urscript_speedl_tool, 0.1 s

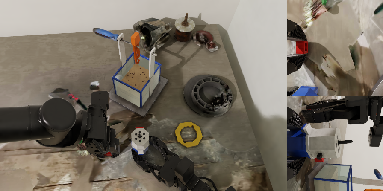R -11 743 241, -73 18 66, 67 0 74, 53. L -117 756 220, 1 100 1, 100 -1 5, 26. Camera 777, 0 86 50, 100 0 0

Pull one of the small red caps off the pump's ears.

speedl(in_tool([0.010, 0.007, -0.002, -0.02, 0.02, 0.01]), a=5) # right
rq_move(225) # right
speedl(in_tool([0.006, 0.002, -0.012, 0.00, 0.00, 0.00]), a=5) # left
rq_move(255) # left
